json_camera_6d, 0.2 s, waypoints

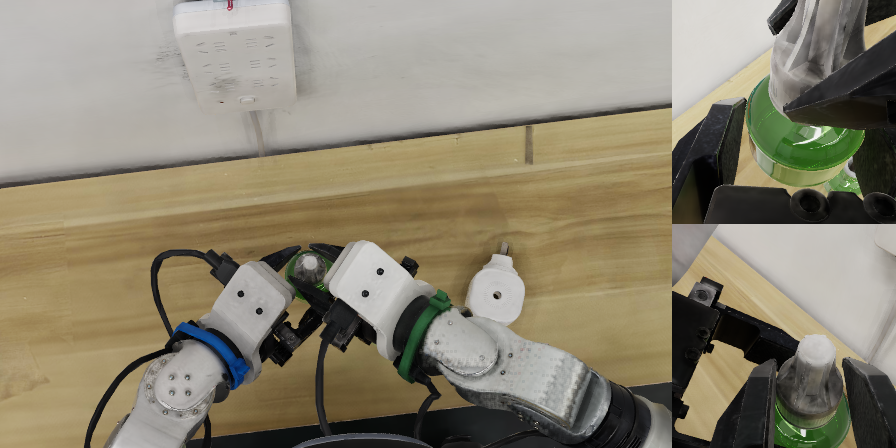R -21 38 831, -75 -39 53, 55 -81 19, 26. L -21 45 867, 60 -52 60, 73 67 -14, 43. Camera 1043, 0 -23 -97
{"right": {"position": [-0.021, 0.038, 0.831], "rotation": [-0.354, -0.437, -0.827, 0.553, -0.811, 0.192], "gripper": 0.026}, "left": {"position": [-0.021, 0.045, 0.867], "rotation": [0.330, -0.521, -0.787, 0.726, 0.673, -0.141], "gripper": 0.043}}

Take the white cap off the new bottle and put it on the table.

{"right": {"position": [-0.021, 0.039, 0.831], "rotation": [-0.353, -0.438, -0.827, 0.554, -0.810, 0.192], "gripper": 0.000}, "left": {"position": [-0.020, 0.043, 0.864], "rotation": [0.327, -0.509, -0.796, 0.729, 0.672, -0.130], "gripper": 0.000}}
